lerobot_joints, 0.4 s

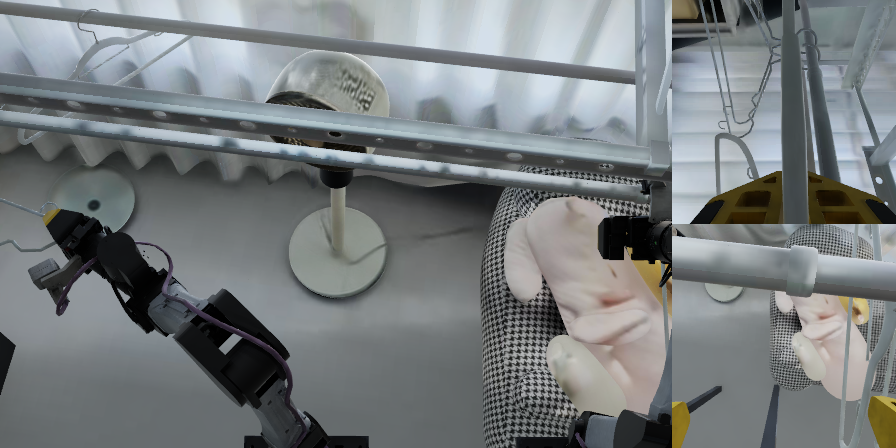R joints -13 77 97 -83 -6 -12, 274 -277 318, 48 0 -88, 1 -100 1, 94. L joints 48 104 54 50 -8 -91, 335 637 240, 56 83 1, -2 0 100, 6. Camera -248 179 1445, 43 0 -90, 1 -100 0
{"right_j1.pos": -13.0, "right_j2.pos": 76.5, "right_j3.pos": 97.2, "right_j4.pos": -82.7, "right_j5.pos": -5.7, "right_j6.pos": -12.2, "right_grip.pos": 100, "left_j1.pos": 48.1, "left_j2.pos": 104.2, "left_j3.pos": 54.4, "left_j4.pos": 50.5, "left_j5.pos": -7.8, "left_j6.pos": -90.7, "left_grip.pos": 6}

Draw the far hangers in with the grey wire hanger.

{"right_j1.pos": -13.0, "right_j2.pos": 76.5, "right_j3.pos": 97.2, "right_j4.pos": -82.7, "right_j5.pos": -5.7, "right_j6.pos": -12.2, "right_grip.pos": 100, "left_j1.pos": 48.1, "left_j2.pos": 104.2, "left_j3.pos": 54.4, "left_j4.pos": 50.5, "left_j5.pos": -7.8, "left_j6.pos": -90.7, "left_grip.pos": 0}
